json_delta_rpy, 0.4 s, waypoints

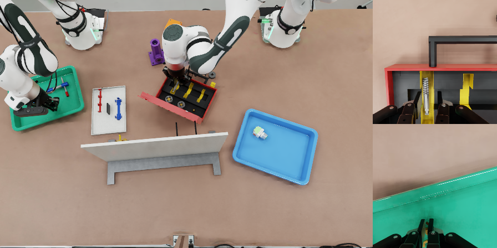R 409 -606 25, 0 0 -100, 10 -99 0, 10. L 285 -20 37, 0 1 -100, 44 90 0, 27. Camera 850 35 1043, -33 -1 -94, 0 100 -1

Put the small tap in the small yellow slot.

{"right": {"position": {"x": 0.2, "y": -0.1, "z": -0.1}, "rotation": {"roll": 0.0, "pitch": -0.1, "yaw": 0.1}, "grip": 0.00}, "left": {"position": {"x": 2.7, "y": -8.4, "z": -19.4}, "rotation": {"roll": -0.3, "pitch": 0.0, "yaw": 0.2}}}
